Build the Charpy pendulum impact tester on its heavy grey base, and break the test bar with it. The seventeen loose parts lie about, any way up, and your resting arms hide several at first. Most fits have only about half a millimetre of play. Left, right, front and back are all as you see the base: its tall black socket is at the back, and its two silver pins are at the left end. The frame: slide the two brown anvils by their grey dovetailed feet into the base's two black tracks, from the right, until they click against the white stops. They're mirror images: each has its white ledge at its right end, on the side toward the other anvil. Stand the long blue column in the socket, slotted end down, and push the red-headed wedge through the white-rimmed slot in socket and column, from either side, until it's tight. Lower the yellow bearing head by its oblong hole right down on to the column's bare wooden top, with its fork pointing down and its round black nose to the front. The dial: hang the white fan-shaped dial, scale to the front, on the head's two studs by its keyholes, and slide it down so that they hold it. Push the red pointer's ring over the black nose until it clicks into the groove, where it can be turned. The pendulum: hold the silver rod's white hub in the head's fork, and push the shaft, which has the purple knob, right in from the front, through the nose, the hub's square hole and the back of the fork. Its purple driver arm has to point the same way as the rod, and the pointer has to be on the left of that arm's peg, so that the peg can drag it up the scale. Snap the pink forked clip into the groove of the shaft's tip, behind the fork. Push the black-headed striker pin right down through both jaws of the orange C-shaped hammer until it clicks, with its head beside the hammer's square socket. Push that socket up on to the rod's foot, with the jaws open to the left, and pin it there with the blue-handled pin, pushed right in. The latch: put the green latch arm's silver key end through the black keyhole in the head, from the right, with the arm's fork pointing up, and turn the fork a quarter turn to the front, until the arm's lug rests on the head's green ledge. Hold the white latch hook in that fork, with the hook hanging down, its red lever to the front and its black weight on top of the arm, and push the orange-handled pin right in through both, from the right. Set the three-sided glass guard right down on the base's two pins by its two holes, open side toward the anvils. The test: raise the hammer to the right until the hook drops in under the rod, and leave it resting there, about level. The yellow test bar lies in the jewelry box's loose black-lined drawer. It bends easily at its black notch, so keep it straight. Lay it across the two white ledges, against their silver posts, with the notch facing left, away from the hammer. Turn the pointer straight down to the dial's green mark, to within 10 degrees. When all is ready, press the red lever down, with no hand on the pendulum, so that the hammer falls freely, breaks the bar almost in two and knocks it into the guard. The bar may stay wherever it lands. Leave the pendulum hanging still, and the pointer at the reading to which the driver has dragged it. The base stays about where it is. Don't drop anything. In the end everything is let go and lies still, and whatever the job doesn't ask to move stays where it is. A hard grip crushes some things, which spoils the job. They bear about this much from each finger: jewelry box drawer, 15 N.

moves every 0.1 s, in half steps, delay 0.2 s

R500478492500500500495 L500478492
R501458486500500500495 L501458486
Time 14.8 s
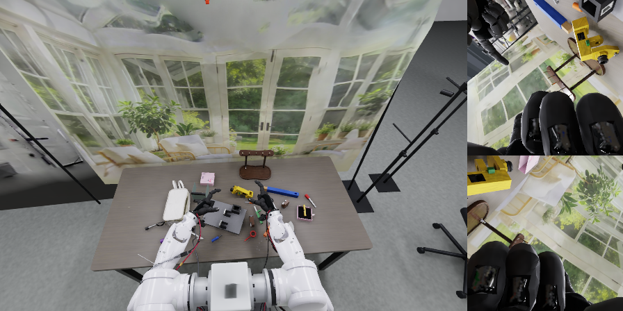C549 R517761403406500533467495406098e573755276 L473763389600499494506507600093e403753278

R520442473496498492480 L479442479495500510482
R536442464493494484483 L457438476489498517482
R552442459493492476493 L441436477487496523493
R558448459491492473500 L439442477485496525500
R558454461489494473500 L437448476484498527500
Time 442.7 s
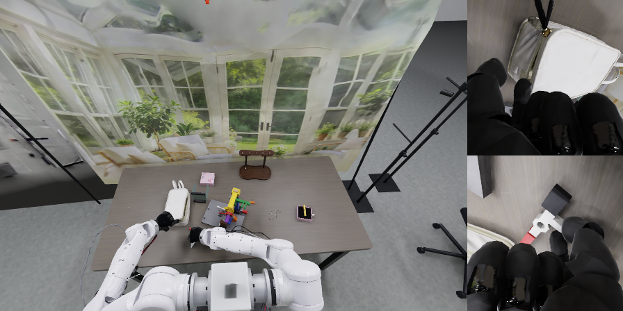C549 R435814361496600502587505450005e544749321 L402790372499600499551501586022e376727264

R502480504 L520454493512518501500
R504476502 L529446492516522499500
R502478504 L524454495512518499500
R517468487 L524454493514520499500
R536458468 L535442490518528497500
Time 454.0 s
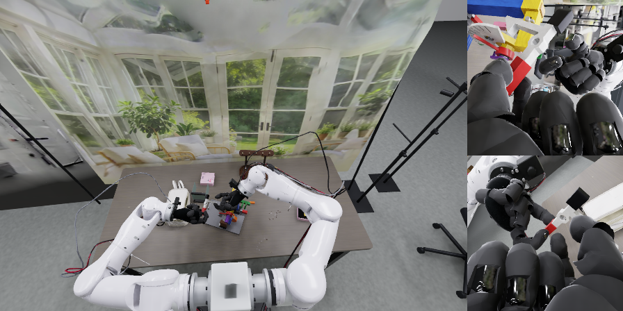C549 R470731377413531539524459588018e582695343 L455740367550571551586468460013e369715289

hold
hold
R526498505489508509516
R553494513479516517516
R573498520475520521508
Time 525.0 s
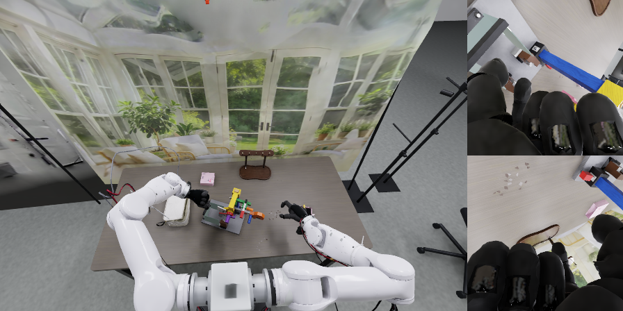C549 R560771381418556515470481407048e616688286 L451767396507597525596501471019e398674337

R546526529483498485500
R542516528491498487500
R540516528491498489500
R549526527483498485500
R540518528489500487500
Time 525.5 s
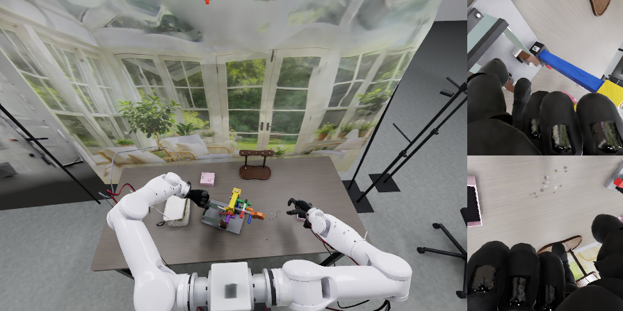C549 R571776386426567506469473409048e616691288 L451767396507597525596501471019e398674337

R538516530491500489500
R546528529483498485500
R540518528489500489500
R538516532491500489500
R548526531483498485500
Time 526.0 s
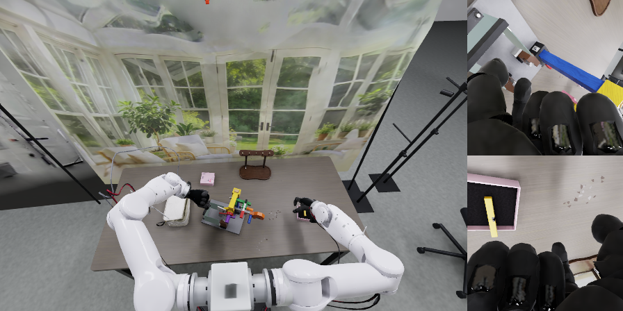C549 R583783392435576495466464413048e615697293 L451767396507597525596501471019e398674337

R536518528489498489500
R532514530490498491500
R537522524487498489500
R536520528489500489500
R517510519494500494500
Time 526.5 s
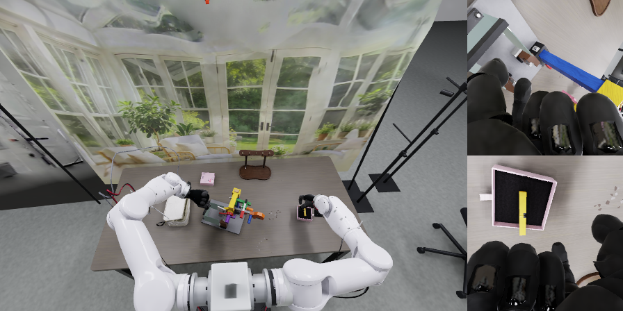C549 R593789397444581484463458417048e612704300 L451767396507597525596501471019e398674337

R513510515494500496500
R515512511492498494500
R517512513494498494500
R511508513496500496500
R512508509496500496500
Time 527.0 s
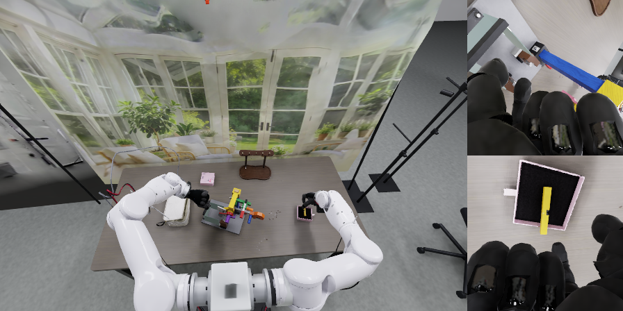C549 R600792401449583477461454420048e609708307 L451767396507597525596501471019e398674337

R510508509496498498500
R510508509496498498500
R510506509496500496500
R506506506
R500504504
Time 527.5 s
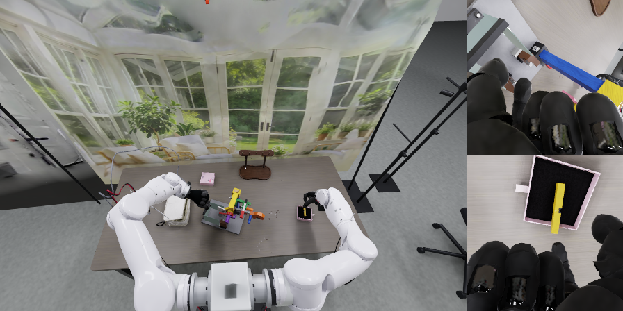C549 R603794403452584474459453422048e607710310 L451767396507597525596501471019e398674337

hold
hold
hold
R477494523506498504474
R456490542516500507474
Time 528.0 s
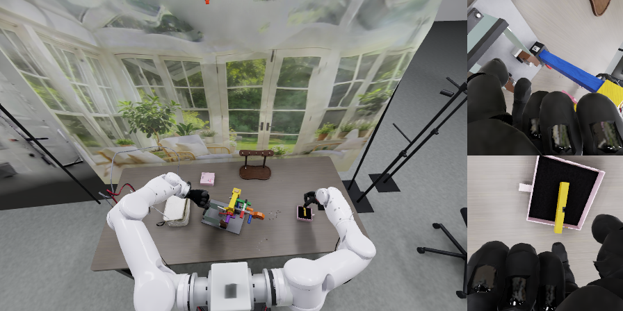C549 R604794403453584474459453422048e607710311 L451767396507597525596501471019e398674337

R460490536514500507489
R458492532512498507500
R452490541516500509500
R458492532512500507500
R458492530514500507500
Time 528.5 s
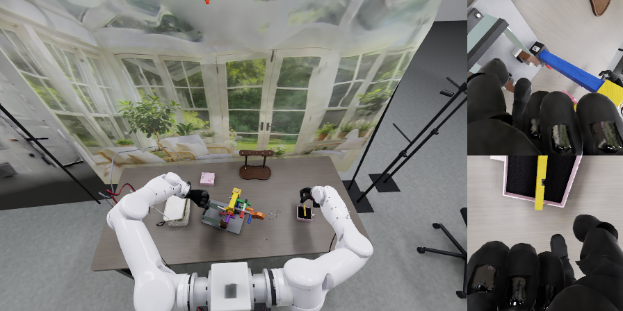C549 R597792410450585481461458418022e605711313 L451767396507597525596501471019e398674337

R454490539518502509500
R458492528512502509500
R456490528514504509500
R450484535519508511500
R454490525514504509500
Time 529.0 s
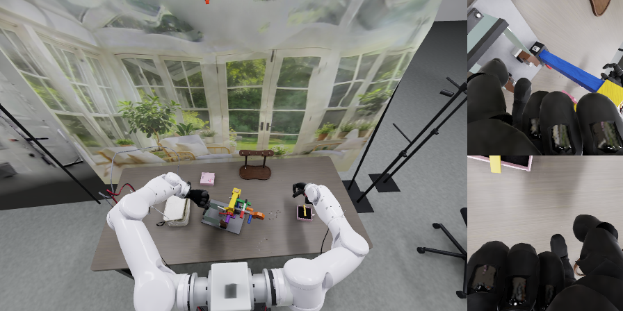C549 R586789420444583494462468413022e603714315 L451767396507597525596501471019e398674337

R455488521515508511500
R452480531523516513500
R457488520516510509500
R463490514513512511500
R469480522521520513500
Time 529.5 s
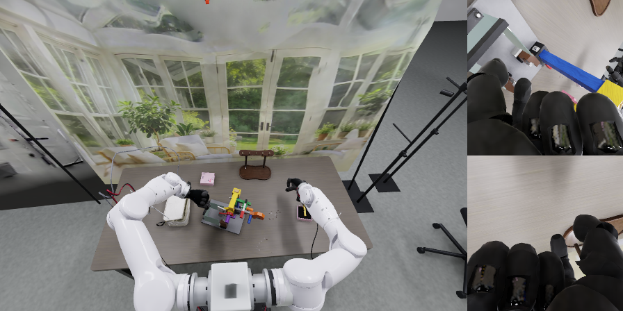C549 R575785428437577513456479413022e602717314 L451767396507597525596501471019e398674337

R471482516521524513500
R478486507519526513500
R494490500517530511500
R502496494515530511500
R515502485514532509500
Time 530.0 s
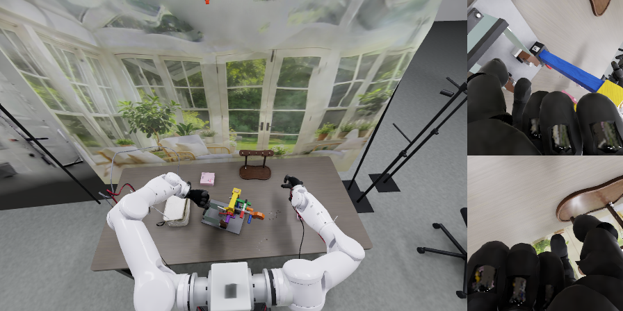C549 R570780433435567537442489419022e602721312 L451767396507597525596501471019e398674337

R523506477512534507500
R532514468508534506500
R536518464508534504500e490536465
R545522456506536502500e488538461
R545528450504538502500
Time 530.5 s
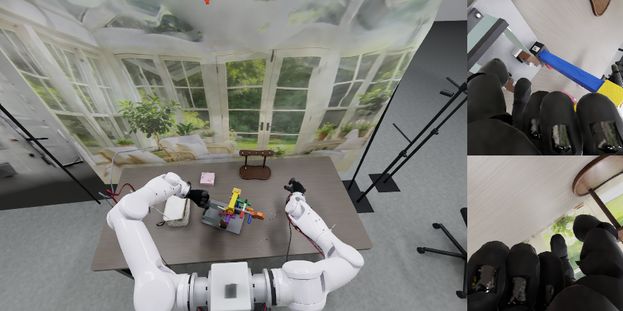C549 R577779429449556565419494441022e600727305 L451767396507597525596501471019e398674337

R543530444502534500500
R537532442500532500500
R524524457498520500500
R518526457496518500500
R527526447498524498500
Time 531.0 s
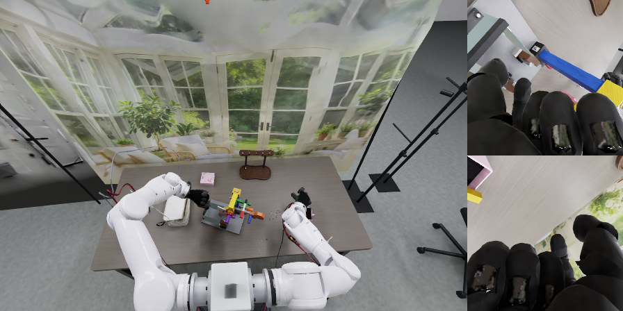C549 R588785417471554579406496467022e597735297 L451767396507597525596501471019e398674337

R518526457498518498500
R519528455496516498500
R527526447496522496500
R519524455496516498500
R514526457496514500500
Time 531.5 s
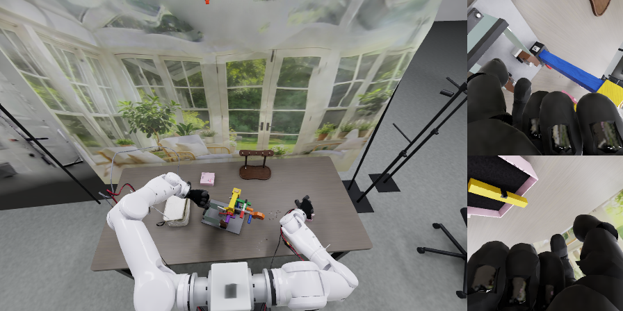C549 R594789407486556582401499484022e595740291 L451767396507597525596501471019e398674337

R520522457498518498500
R519526455496518498500
R510518472496510500500e496504492
R509514478498508500500e500500494
R511508481498508498500
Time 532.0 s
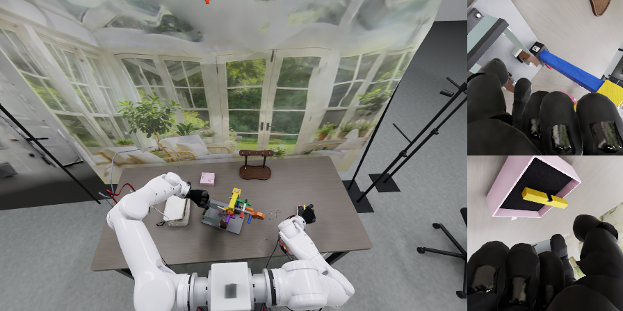C549 R599794397498557582400501497022e591744286 L451767396507597525596501471019e398674337

R511512477498508498500
R509512478498506500500
R509512482498506500500
R507508486500506500500
R507510484498506500500
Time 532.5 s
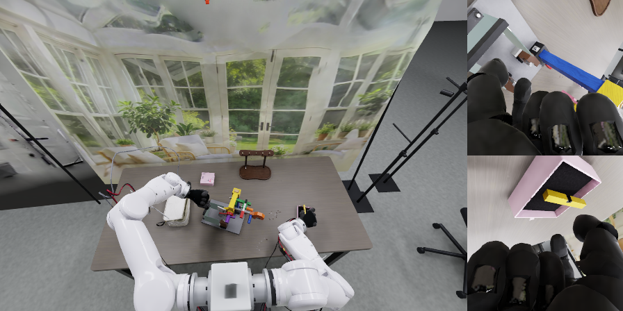C549 R601797392504559581400502503022e590744285 L451767396507597525596501471019e398674337

R507510484498506500500
R507508486
R502506492e488510491
R502504496e490508493
R500504496
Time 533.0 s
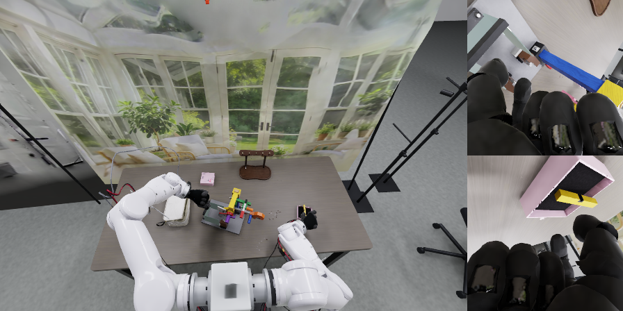C549 R603798390508559580400503507022e589745283 L451767396507597525596501471019e398674337

R502502496
R500502498
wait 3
R500506502
R500510506502500498500
R499512510
R499512512
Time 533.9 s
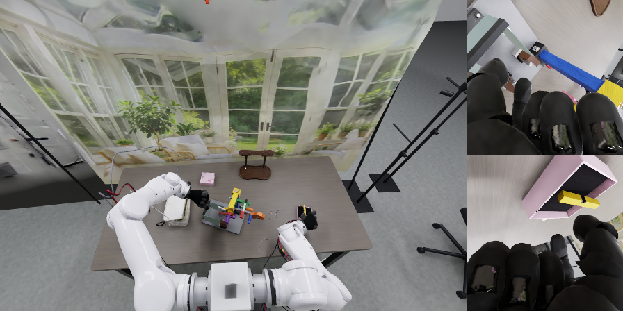C549 R603799389508559580400503508022e588746283 L451767396507597525596501471019e398674337

R499508510
R499508510504500498500
R499508510
R497512510
R499510512e482512507
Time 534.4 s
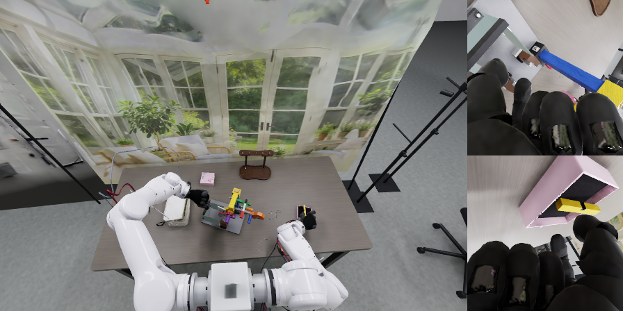C549 R603802391509557581400504508022e586748285 L451767396507597525596501471019e398674337

R497508510502500498500e482512505
R502510508
R501510510
R501510512
R500506508
